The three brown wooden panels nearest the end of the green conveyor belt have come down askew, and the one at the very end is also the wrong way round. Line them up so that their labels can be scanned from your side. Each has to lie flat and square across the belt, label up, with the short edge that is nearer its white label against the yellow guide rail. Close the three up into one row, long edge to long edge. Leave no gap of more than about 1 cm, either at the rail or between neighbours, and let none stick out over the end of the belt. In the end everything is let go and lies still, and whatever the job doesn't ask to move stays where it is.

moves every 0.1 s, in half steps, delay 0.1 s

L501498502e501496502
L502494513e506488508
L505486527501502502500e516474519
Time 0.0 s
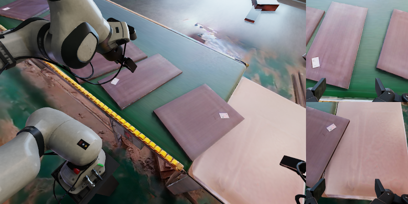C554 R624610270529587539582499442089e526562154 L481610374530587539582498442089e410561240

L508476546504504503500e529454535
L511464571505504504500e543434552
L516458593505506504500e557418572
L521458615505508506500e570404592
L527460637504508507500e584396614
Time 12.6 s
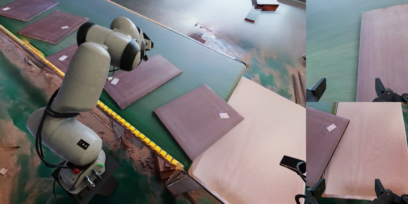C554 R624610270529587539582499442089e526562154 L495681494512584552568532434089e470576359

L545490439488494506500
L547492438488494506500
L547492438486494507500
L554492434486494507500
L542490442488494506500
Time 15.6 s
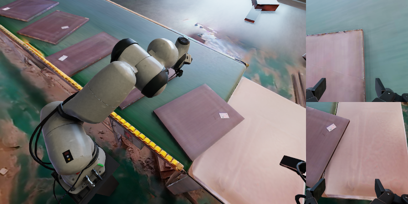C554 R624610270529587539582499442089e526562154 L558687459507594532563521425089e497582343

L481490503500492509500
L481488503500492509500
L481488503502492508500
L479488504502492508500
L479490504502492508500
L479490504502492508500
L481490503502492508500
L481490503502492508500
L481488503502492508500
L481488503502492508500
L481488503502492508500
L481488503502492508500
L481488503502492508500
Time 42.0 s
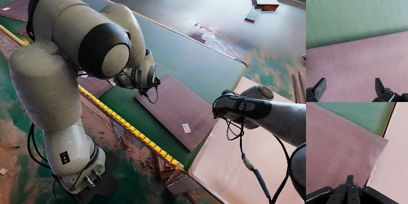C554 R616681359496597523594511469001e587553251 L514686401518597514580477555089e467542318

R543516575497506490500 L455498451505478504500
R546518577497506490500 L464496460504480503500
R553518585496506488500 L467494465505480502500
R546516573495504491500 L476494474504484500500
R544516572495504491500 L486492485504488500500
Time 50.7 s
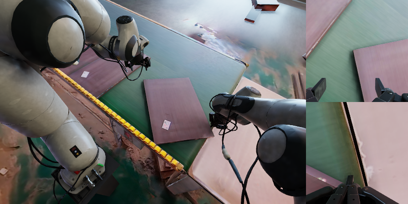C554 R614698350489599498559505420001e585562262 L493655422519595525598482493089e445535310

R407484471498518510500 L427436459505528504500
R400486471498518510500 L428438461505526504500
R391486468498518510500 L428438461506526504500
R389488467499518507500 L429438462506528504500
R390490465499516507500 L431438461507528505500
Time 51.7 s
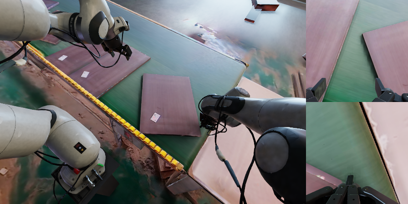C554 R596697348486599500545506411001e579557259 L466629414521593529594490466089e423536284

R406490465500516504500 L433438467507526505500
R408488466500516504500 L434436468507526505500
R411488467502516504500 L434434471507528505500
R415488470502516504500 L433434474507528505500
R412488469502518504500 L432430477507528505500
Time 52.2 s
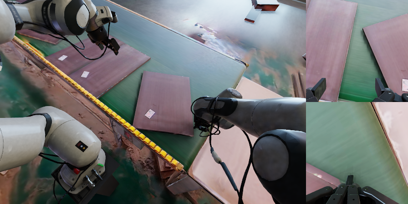C554 R586697346486599500538506408001e575555258 L454617410523592532589494454089e416540272

R410486470502518504500 L433428478508528507500
R417486470502516504500 L442438483505524506500
R413486471502518504500 L462458488503518505500
R408486471502520504500 L481478494500514504500
R424486470502518504500 L495492498498510505500
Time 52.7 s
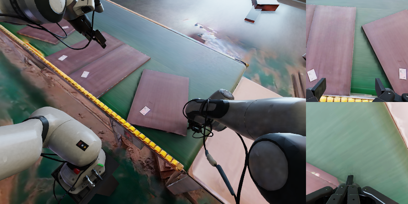C554 R575697344486599501531506405001e571553256 L443606406525591534583498444089e412545265

R442484469504514503500 L500500500498508505500
R477460469504510503500 L501500502498508505500
R506436468504508503500 L501500502498508505500
R520424469504506503500 L501500502498506505500
R520430487504490503540 L503500501497506504500
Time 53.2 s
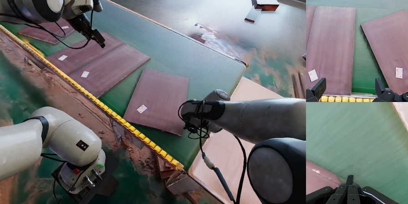C554 R570694343486599503526507404001e569550254 L442606406525591534583498444089e411545264

R516444505505476504540 L503500501497506504500
R507464528507458505540 L503500501497506504500
R501482549509450504540 L503500501497506504500
R496492563509444504540 L503500501497506504500
R495502573509442504540 L502498504497506504500
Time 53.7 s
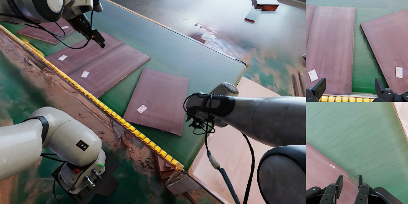C554 R573685348485599506542512410037e569549251 L442606406525591533582499443089e411545264

R495510577509442504540 L502498504
R498512580509442504539 L503498505
R499510581510442506530 L505498504
R500508583510440506520 L504498503
R500506583510442506511 L504498503
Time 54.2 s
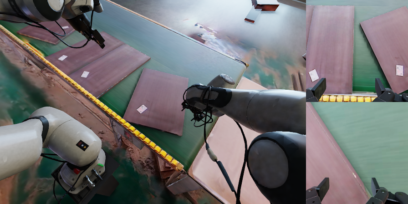C554 R572686362482598507570518431083e572555259 L442606406524591532581499441089e412544265

R500504579509446504500 L504498503
R499504564507456505500 L504498503
R499504555507462505500 L504498503
R498502544505468504500 L504498503
R500500538505472504500
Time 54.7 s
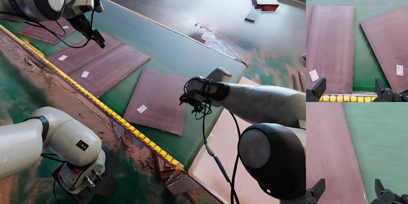C554 R571686374479598507587522455089e576563266 L442606406524592532581500441089e412544265

R499500532505476504500
R499498528505478504500
R500498522502482504500
R499498521502482504500
R499496521502482504500
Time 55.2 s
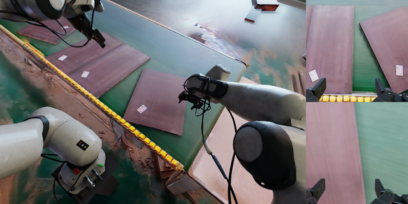C554 R571687379478597506591523466089e577567269 L443606406524592532581499441089e413544266

R500496518503484505500
R500496513502488504500
R501496506500492504500
R501496502500494504500
R500496500500496504500
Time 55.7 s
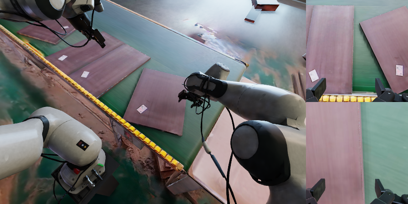C554 R571687382478597506593523472089e578570271 L443606406524592532581499441089e413544266

R500496500
R499494498
R499494498
R499494498
R499494498
R499494498
R502494499
hold
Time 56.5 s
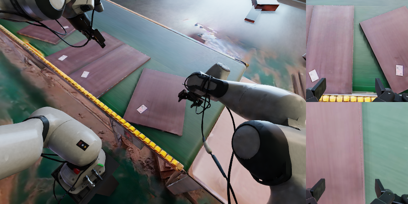C554 R571687382476597506593524473089e578570271 L443606406524592532581499441089e413544266

hold
hold
R497502499
hold
hold
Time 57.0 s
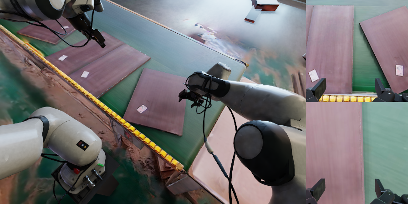C554 R571686382476597506593525473089e579570270 L443606406524592532581499441089e413544266

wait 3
R486518491501494497500
R470534482503488496500
R470554482501490497500
R476568488503494496500
R477558498
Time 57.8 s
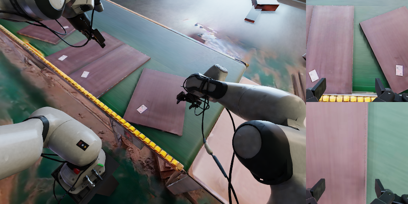C554 R568691380475597503594525478089e579571271 L442605406524592532581499441089e413544266

R471544506505500497500
R461524511505502497500
R455510517505504497500
R448502522505508497500
R445500524505512497500
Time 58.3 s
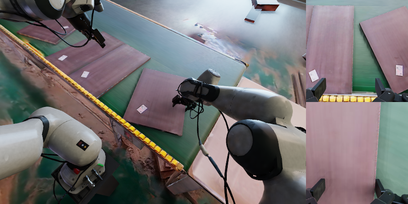C554 R563697380475597503595525480089e577574274 L443605406524592532581499441089e413544266

R431500527505516497500
R415500528505518497500
R402500523505522497500
R396498520504524498500
R396498513504526500500
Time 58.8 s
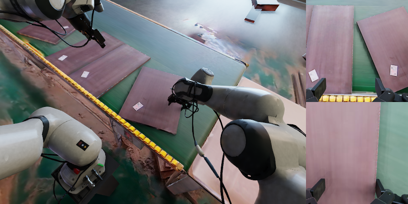C554 R555697382477597505594523474089e574575274 L443606406524592532581499441089e413544266

R399498505504528500500
R402500498504528500500
R404500488504530500500
R400498484505530502500
R392496481505530502500
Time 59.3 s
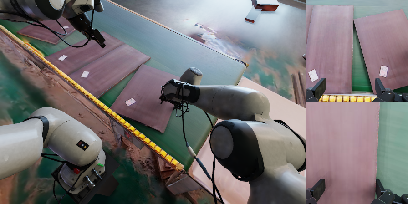C554 R542698383479598507590522462089e567574275 L443606406524592532581499441089e413544265

R391494480505528502500
R392492479505528502500
R401490481507528501500
R408490482507528501500
R416490485507526501500
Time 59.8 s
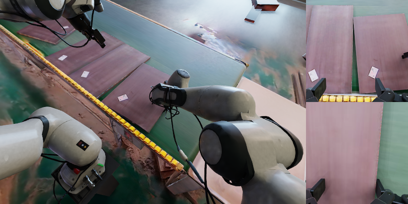C554 R527699380480598509585522453089e560573275 L443606406524592532581499441089e413544265

R500500500500500500500
R500500500500500500500
R510500502
R507500501
hold
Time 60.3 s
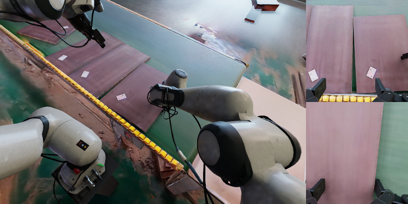C554 R526699380481598509585521452089e559573274 L443606406524592532581499441089e413544265

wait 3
R500490500504504503500
R498482501506510504500
R488482499506512504500
R479480498506514504500
R470482493504514503500
R464484491504514503500
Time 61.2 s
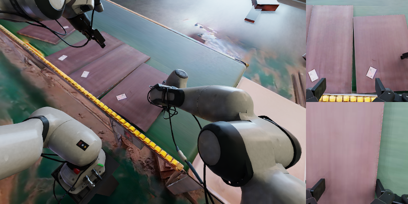C554 R526698381480597510584522451089e559573274 L443606406524592532581499441089e413544265

R452484491505514502500
R445484490505514502500
R439486491505512502500
R437486492505512502500
R440486493507512501500
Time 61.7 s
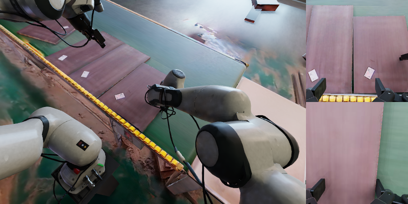C554 R521698380480597510582522448089e558572274 L443606406524592532581499441089e413544265

R441486494507514501500
R442486496507514501500
R433486496507514501500
R422486497508512503500
R415486496508512503500
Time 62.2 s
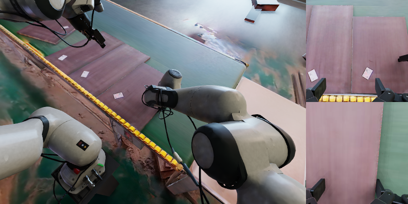C554 R519698379481598510581521445089e555572274 L443606406524592532581499441089e413544265

R420484498508510503500
R428484501509510504500
R438482502509508504500
R444480504507508505500
R473478500507508505500
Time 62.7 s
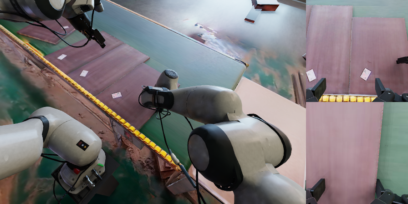C554 R515698379482598510580520444089e554572273 L443606406524592532581499441089e413544265

R504474498507508505500
R528472497507508505500
R543430483509508504500
R554390465506506504500
R552356440506504504500
R547338417
R533376416
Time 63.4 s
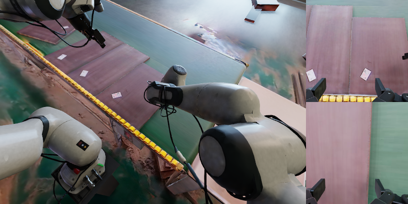C554 R522686379480597514578524443089e557565268 L443606406524592532581499441089e413544265

R532380405
R534382399
R529402413
R525422426
R518454443
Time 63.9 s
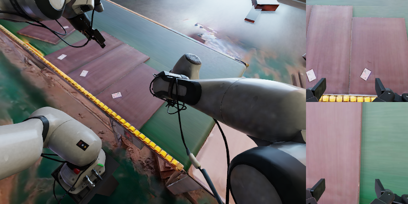C554 R527664369480597515578524443089e559550254 L443606406524592532581499441089e413544265

R509480457
R505496466
R504500473
R504498478
R505494479
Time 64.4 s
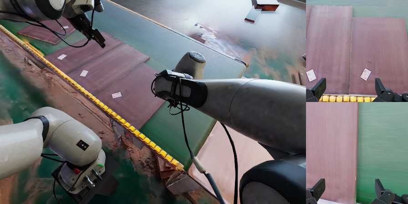C554 R528661366481597514579524443089e559547249 L443606406524592532581499441089e413544265

R505494479
R505494479
R503492480
R504492482
R504492482
R504492482
R504492482
R504492482
R504492482
R504494487
R503496492
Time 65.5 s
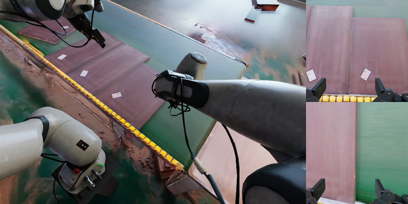C554 R529660364480597514578524442089e559546248 L443606406524592532581499441089e413544265

hold
hold
hold
hold
R500500504
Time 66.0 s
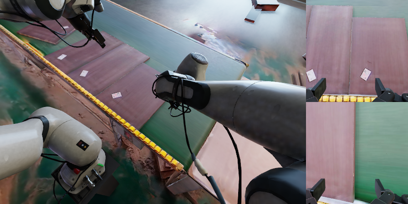C554 R529660363480597513578524442089e559545247 L443606406524592532581499441089e413544265

R500500504
hold
hold
hold
hold
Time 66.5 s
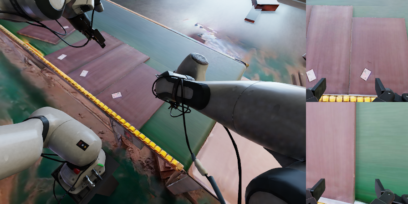C554 R529660363480597515578525442089e559545247 L443606406524592532581499441089e413544265

hold
hold
hold
hold
hold
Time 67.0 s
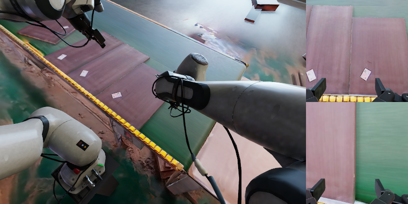C554 R529660363480597515578525442089e559545247 L443606406524592532581499441089e413544265

hold
hold
hold
hold
hold
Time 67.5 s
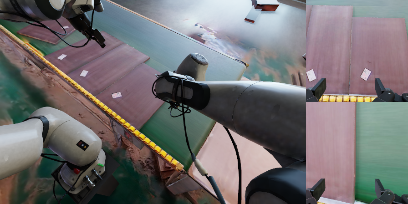C554 R529660363480597515578525442089e559545247 L443606406524592532581499441089e413544265

done
